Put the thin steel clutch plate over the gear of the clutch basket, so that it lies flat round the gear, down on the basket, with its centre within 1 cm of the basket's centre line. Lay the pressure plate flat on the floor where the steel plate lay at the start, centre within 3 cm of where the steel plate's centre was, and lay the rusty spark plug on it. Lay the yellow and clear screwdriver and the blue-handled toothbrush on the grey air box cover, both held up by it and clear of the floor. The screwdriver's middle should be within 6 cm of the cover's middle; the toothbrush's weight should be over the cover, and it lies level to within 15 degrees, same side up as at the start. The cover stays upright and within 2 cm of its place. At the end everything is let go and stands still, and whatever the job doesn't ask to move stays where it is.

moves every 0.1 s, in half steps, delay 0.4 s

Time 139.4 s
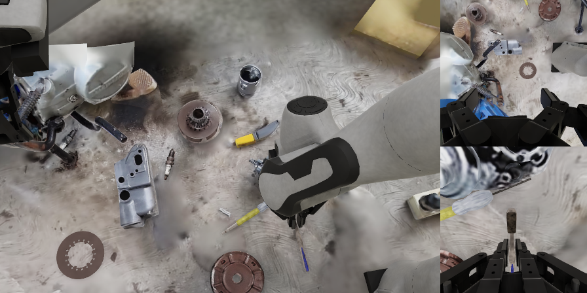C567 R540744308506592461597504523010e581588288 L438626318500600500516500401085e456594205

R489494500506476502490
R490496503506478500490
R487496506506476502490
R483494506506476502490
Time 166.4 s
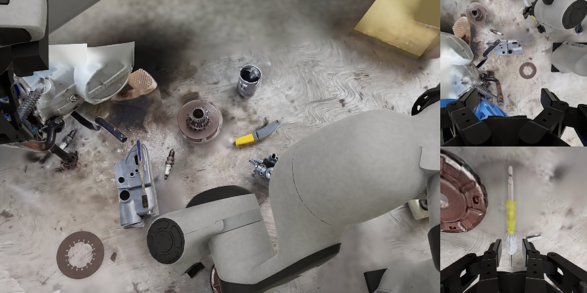C567 R505744304531591526434500575030e562596286 L438626318500600500516500401085e456594205

R503518499
R504524500
R503530499
R500534500
R496536499
R495538496
R493540495
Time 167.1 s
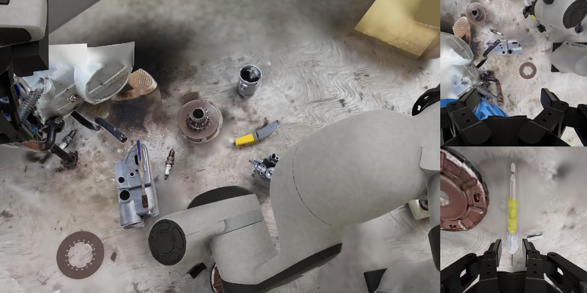C567 R506744305531591527433501574030e562596286 L438626318500600500516500401085e456594205

R493536495
R491530494
R491526496
R488522497
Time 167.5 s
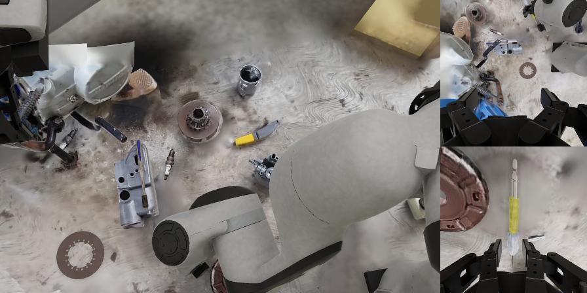C567 R507746305531591528433500574030e561596286 L438626318500600500516500401085e456594205

R488522497
R488522497
R490520498
R490516498
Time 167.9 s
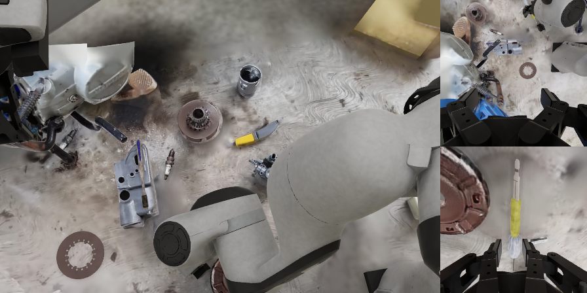C567 R507747305531591527433501574030e560597287 L438626318500600500516500401085e456594205

R489508500
R491502501
R494498500
hold
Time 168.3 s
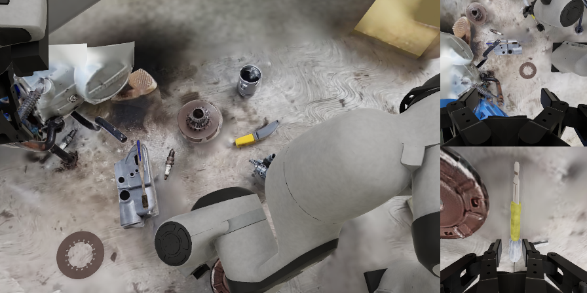C567 R507750304531591526434501575030e559598288 L438626318500600500516500401085e456594205

hold
hold
R504498501
R504498501
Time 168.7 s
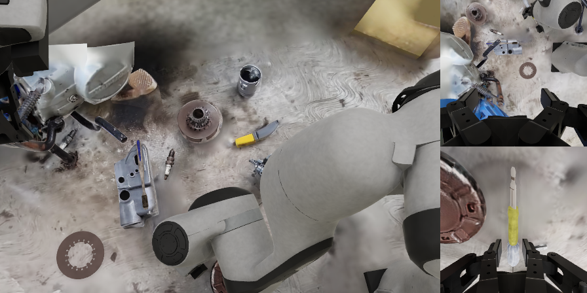C567 R505750304530592526434501575030e558599288 L438626318500600500516500401085e456594205

R504498501
R504498501
R504498500
R504498500
R504498500
R504496500
R504496500
R504496500500500500470
R504496500500500500470
R504496500500500500470
R505496498500500500485
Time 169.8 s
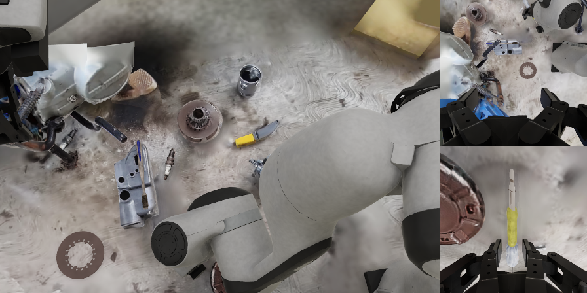C567 R505750304530592526434500575030e558599288 L438626318500600500516500401085e456594205

R505496498500500500488
R505496498500500500488
R505496498500500500488
R505496498
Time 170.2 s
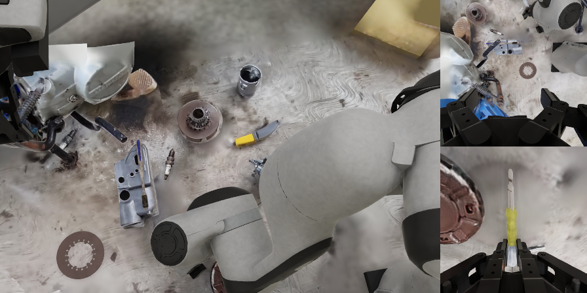C567 R505750305530592527434500575011e558599288 L438626318500600500516500401085e456594205

R505496498
R503496499
hold
R496476500
R491456501
R474442500497492501490
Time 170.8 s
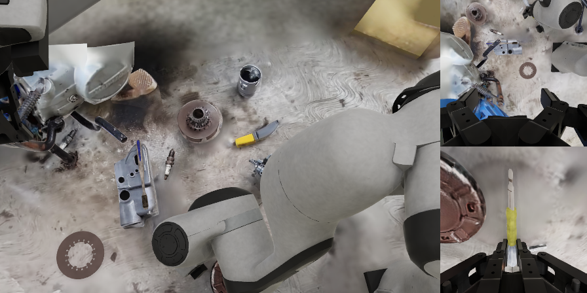C567 R506750304531591527434501575011e558598288 L438626318500600500516500401085e456594205

R459434501496486500490
R437442501492474499490
R417452503492468499490
R410466503490468498490
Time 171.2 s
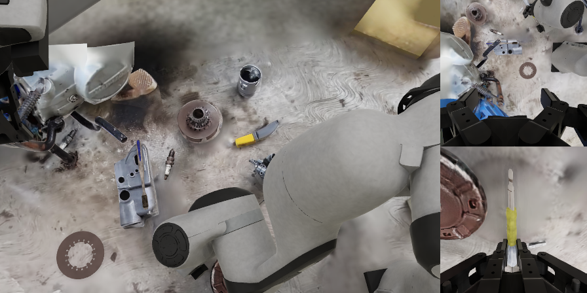C567 R505747305530591528433499574011e560597287 L438626318500600500516500401085e456594205

R403472511491466496490
R400476518491462496490
R410484520491466494490
R410486531491464494490
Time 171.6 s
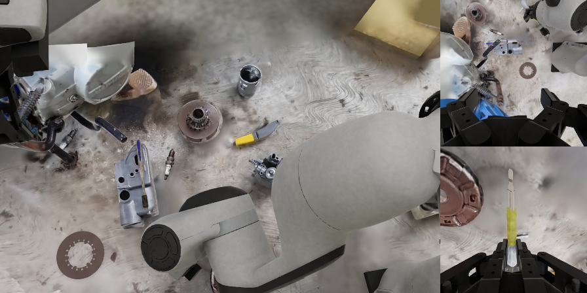C567 R497738305525591532423499564011e563595285 L438626318500600500516500401085e456594205

R408486541494460493490
R416490542496462494490
R411486546499462493490
R406484546499460493490
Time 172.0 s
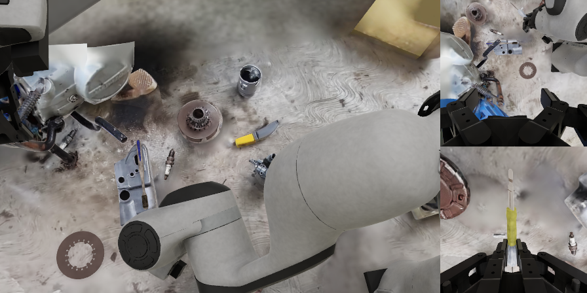C567 R486731308520592534413500550011e563595285 L438626318500600500516500401085e456594205

R408484543499462493490
R401486542499460491490
R398490545501458492490
R405498539501464492490
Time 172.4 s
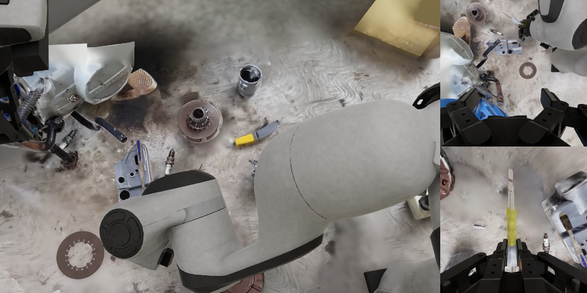C567 R477726313515592537406502533011e561596286 L438626318500600500516500401085e456594205

R402510545499460491490
R398518550497458490490
R419522541497466492490
R423532542497468492490
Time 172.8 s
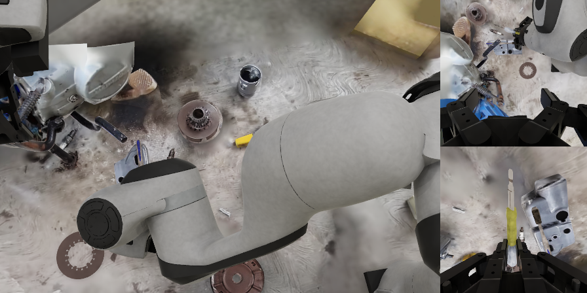C567 R466721319510591541401504515011e558598288 L438626318500600500516500401085e456594205

R425540541497468492490
R437536533498474495490
R438544531497478497490
R443546529496480499490
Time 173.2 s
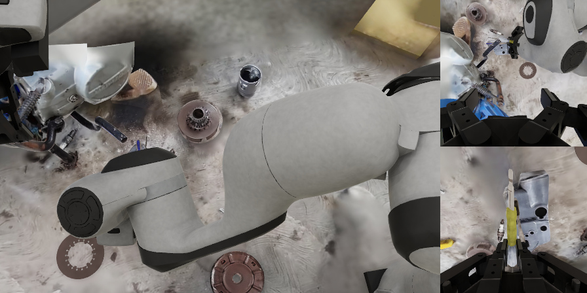C567 R457721324506591542400508498011e554602291 L438626318500600500516500401085e456594205

R449544525496482499490
R457544522496484499490
R464544520496488499490
R467542517497490501490
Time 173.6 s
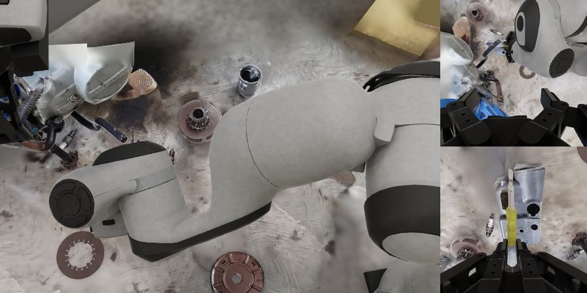C567 R452724328505590542401511488011e550606294 L438626318500600500516500401085e456594205

R470534516497492501490
R471534514497492501490
R473532515499494502490
R473532515499494502490
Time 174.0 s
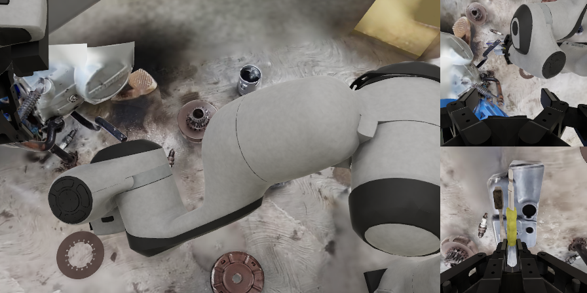C567 R450728329504591542402512484011e548609296 L438626318500600500516500401085e456594205

R474534516
R474534517
R474530516
R474526516
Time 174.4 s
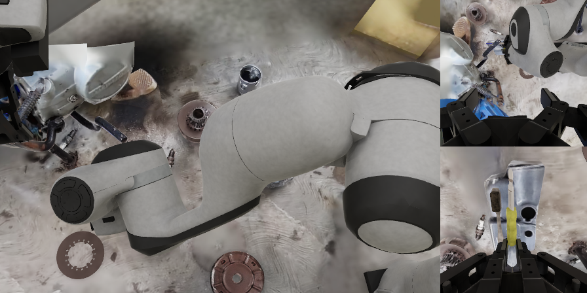C567 R449730329504591542402512483011e547610297 L438626318500600500516500401085e456594205

R473522515
R473520513
R473520513
R478520513
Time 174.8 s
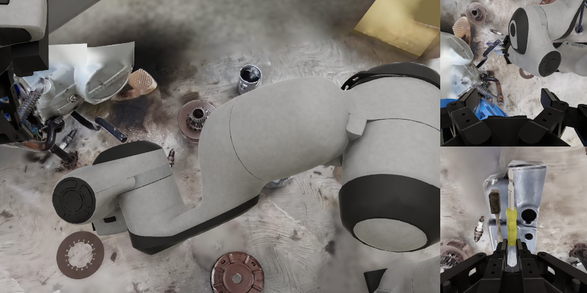C567 R449732329504591541402512482011e547611297 L438626318500600500516500401085e456594205

R484516509
R490510504
R496500500
hold
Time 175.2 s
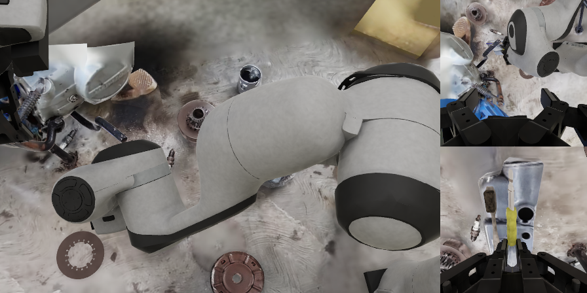C567 R447734331502591542402511482011e546613298 L438626318500600500516500401085e456594205

R505498498
R506498496
R506498496
R506498496
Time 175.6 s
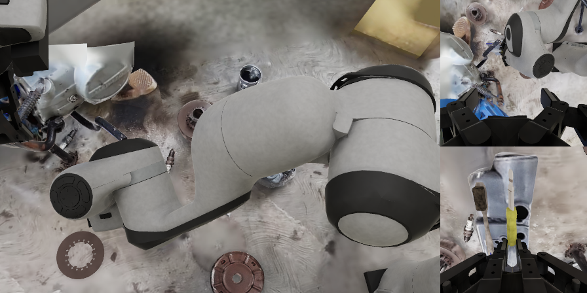C567 R445735332502591541402510481011e544615299 L438626318500600500516500401085e456594205

R506498496
R506498496
R506498496
R506498496
R506498496500500500514
R506498496500500500510
R506498496500500500510
R505500498
R504498500
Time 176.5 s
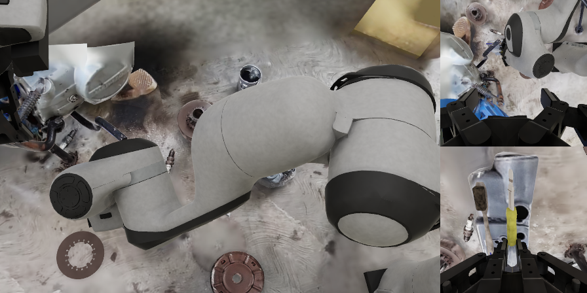C567 R445735332502591541402511481011e544615299 L438626318500600500516500401085e456594205

R504498501
hold
hold
hold
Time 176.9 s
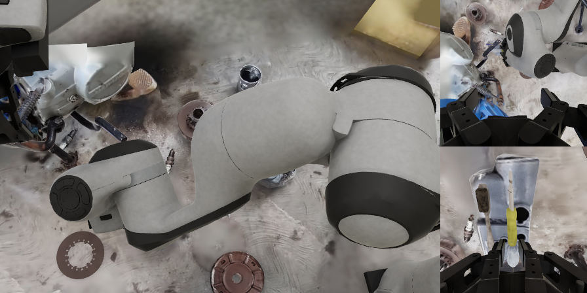C567 R446735331502591541403511480022e544614299 L438626318500600500516500401085e456594205

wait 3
R498478495
R495456485497504501500
R482448475494512504514
R473448465489520506514
R458462455484530509514
R442476451480538512500
R431494447478544513500
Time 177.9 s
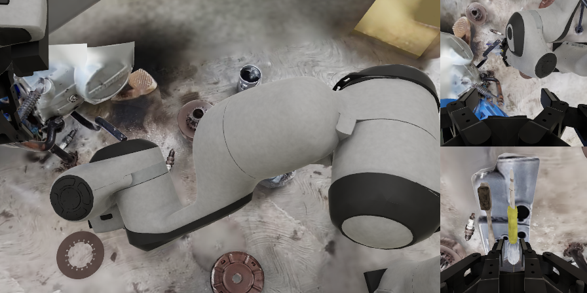C567 R445732331501591541402510481022e545613298 L438626318500600500516500401085e456594205

R422510443476548512500
R419530438474548511500
R418544435472548510500
R420552436470548510500
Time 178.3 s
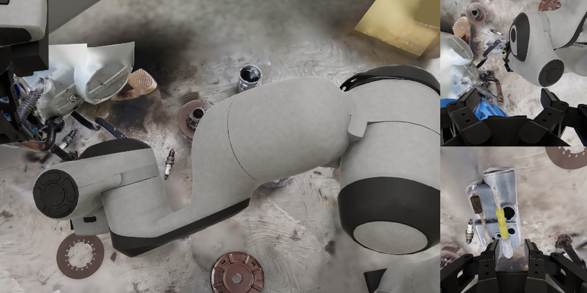C567 R441725324500594535400502495036e545612297 L438626318500600500516500401085e456594205

R422554437470548510500
R424552437471550508500
R425548435470550505500
R426544432471550503500
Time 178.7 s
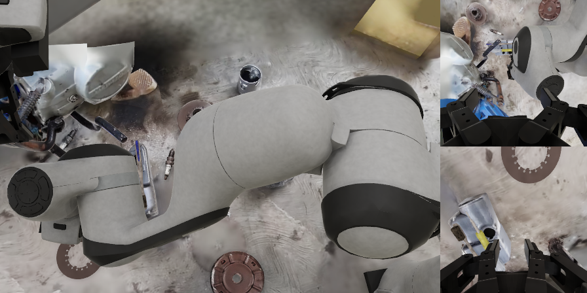C567 R432728316500597525402496518036e541618296 L438626318500600500516500401085e456594205

R427540430473548504500
R442530447478536502500
R448532451480530501500
R455530456481528499500
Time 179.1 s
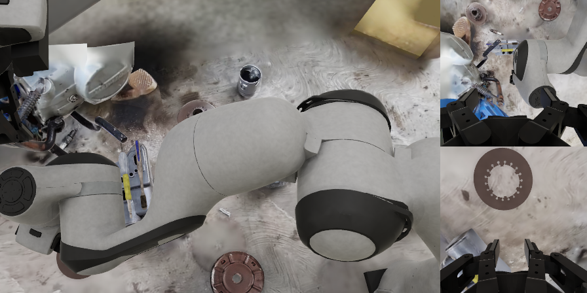C567 R424734307500599514409494541036e535626296 L438626318500600500516500401085e456594205

R461524463483524500500
R467530470486518499500
R472532474487514499500
R477532478487512499500
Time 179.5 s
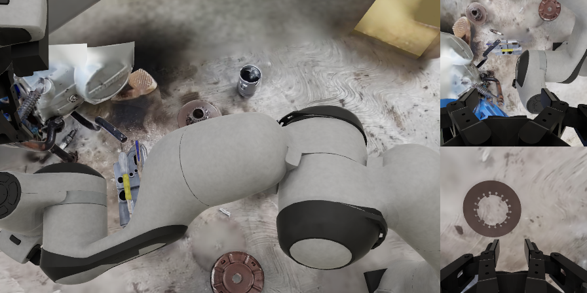C567 R419738301500600507417496555036e531633295 L438626318500600500516500401085e456594205

R478530478487512499500
R479528483489510500500
R478528485491508501500
R478528485491506501500
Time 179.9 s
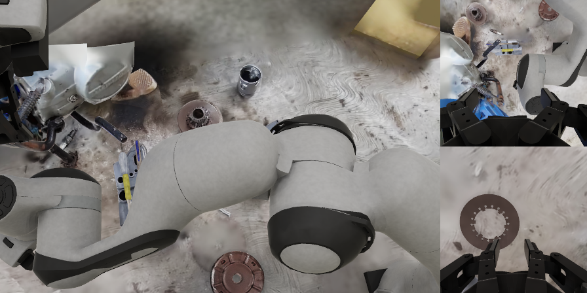C567 R416742298500600504421497561036e529637294 L438626318500600500516500401085e456594205

R478528485491504501500
R479522487491504501500
R479516487493504501500
R478512489493504501500
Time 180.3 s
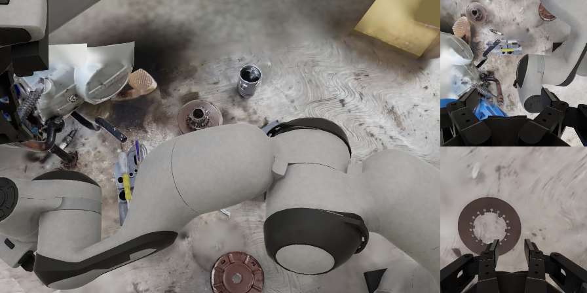C567 R416745298500600503422499562036e528639294 L438626318500600500516500401085e456594205

R478508489493504501500
R478508489493504501500
R480508490493504501500
R482508491494504500500
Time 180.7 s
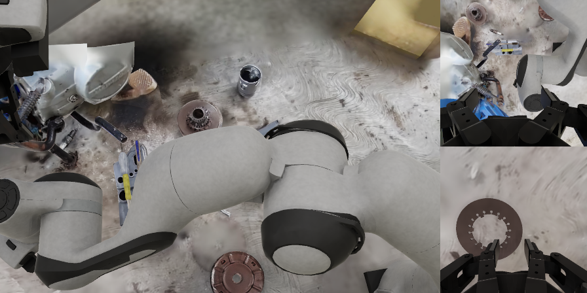C567 R416746297501600502422499563036e527641294 L438626318500600500516500401085e456594205

R484502496
R489496500
R492490503
R497488503
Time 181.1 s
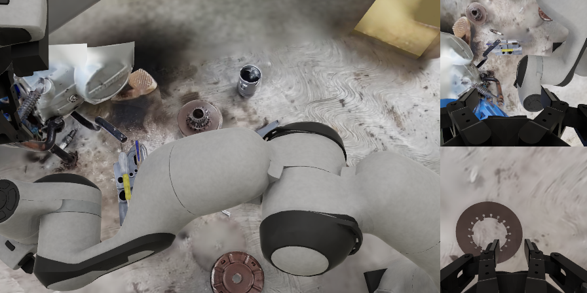C567 R415748296500600501423500563036e527642294 L438626318500600500516500401085e456594205

R501492503
R504496500
R504500500
R506500500
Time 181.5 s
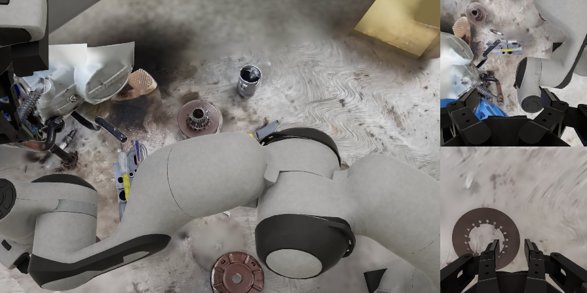C567 R413748296500600499424501565036e526645294 L438626318500600500516500401085e456594205

R504500500
R504500500
R504500500
R504500500
